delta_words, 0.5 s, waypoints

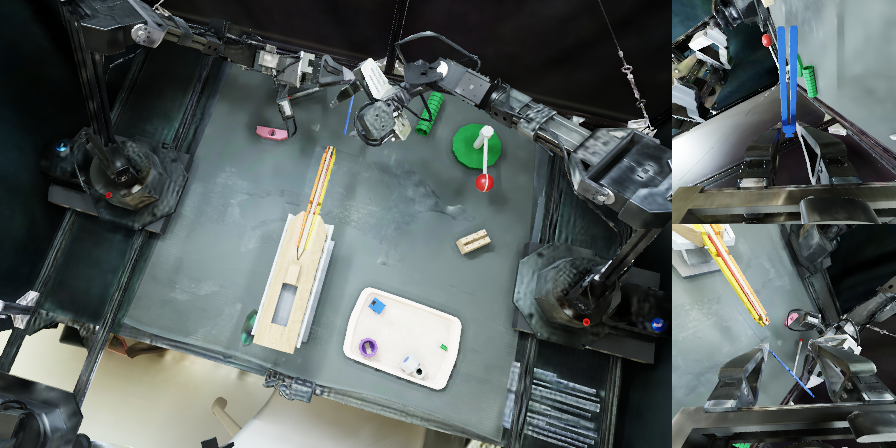R 17 758 409, -74 67 -1, -53 -57 62, 61. L 31 802 526, 97 18 -17, -9 91 40, 20. Camera 936, 0 97 25, 100 0 0

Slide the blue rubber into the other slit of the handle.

R right 2 down 6 away 4 cw 1 open 1 L left 7 down 11 tipnear 18 cw 2 tipright 3 close 20
